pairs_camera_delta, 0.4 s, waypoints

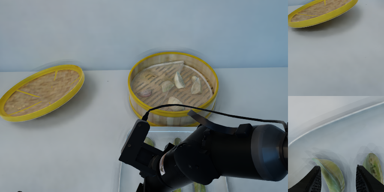R 4 188 492, -34 52 79, 38 -69 62, 35. L -267 172 403, 4 -41 91, 100 7 -1, 99. Camera 533, -4 -69 -72

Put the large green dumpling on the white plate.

R: position x=+46 y=-92 z=-67 rotation rx=-0.4 ry=-0.2 rz=-0.6 grip=+64 | L: position x=+0 y=+0 z=+0 rotation rx=+0.0 ry=+0.1 rz=-0.1
